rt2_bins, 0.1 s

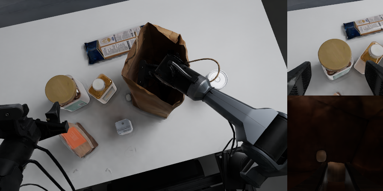R 358 -118 99, 15 -13 -98, 90 -38 19, 20. L 314 238 296, 68 -13 -72, -19 -98 -1, 69. Camera 204 15 791, 16 -6 -99, -25 -97 2

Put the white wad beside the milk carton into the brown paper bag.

0 125 127 123 127 133 125 215 128 128 128 128 128 128 76
